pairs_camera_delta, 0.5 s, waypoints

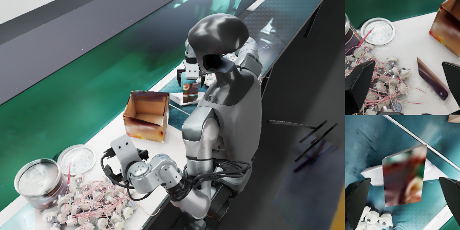R 76 -127 1102, -1 81 59, -100 -4 4, 82. L -143 126 751, -46 -13 88, 83 -42 37, 82. Camera 833, 0 -67 -74

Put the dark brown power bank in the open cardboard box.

R: position x=+4 y=+31 z=+33 rotation rx=-0.7 ry=+0.5 rz=-1.0
